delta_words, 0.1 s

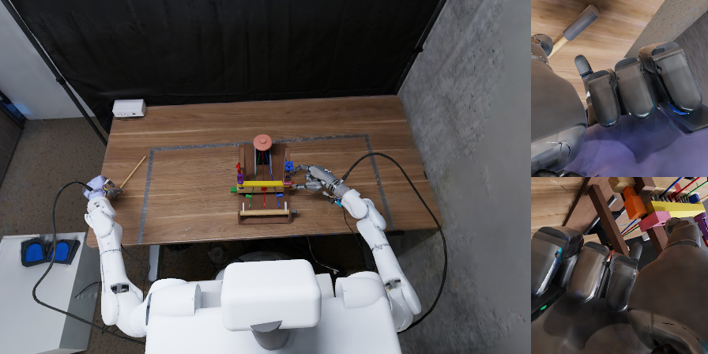R 122 1168 632, -76 64 3, 1 5 -100, 39, tips -64 -142 237, -60 -189 237, -27 -148 136, -6 -149 133, 15 -156 127. L -632 1250 637, 14 96 25, -87 0 50, 29, tips -54 153 229, -53 190 229, -23 156 128, -5 159 123, 14 165 116. Camera 1304, 0 87 48, 100 0 0

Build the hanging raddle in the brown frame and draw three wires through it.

R right 0 open 2t500499500i500500500m500500500 L left 7 down 4 away 1 tipnear 1 ccw 1 open 3i500500500r500500500
